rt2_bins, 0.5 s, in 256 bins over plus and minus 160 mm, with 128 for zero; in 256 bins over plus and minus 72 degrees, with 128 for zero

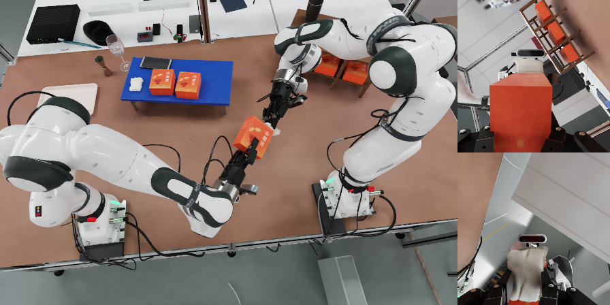R 168 -194 305, -89 43 -16, -36 -45 82, 37. L 103 -116 319, 83 -55 4, 34 45 -83, 50. Camera -320 -10 1136, 43 -3 -90, -10 -99 -2

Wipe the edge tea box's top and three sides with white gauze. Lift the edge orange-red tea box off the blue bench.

0 143 120 130 128 128 128 255 128 129 127 128 128 128 225
